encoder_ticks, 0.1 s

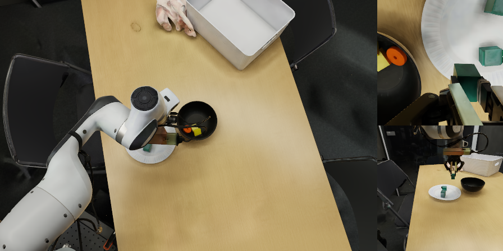R joints -8 28 6 -92 -2 123 -31, 696 -28 131, 4 3 -100, -49 87 0, 25. Camera 569 -243 1078, 18 12 -98, 54 -84 0
1960,2366,2116,1005,2020,3446,1696,25

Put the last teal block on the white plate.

1982,2274,2126,863,2012,3493,1728,0
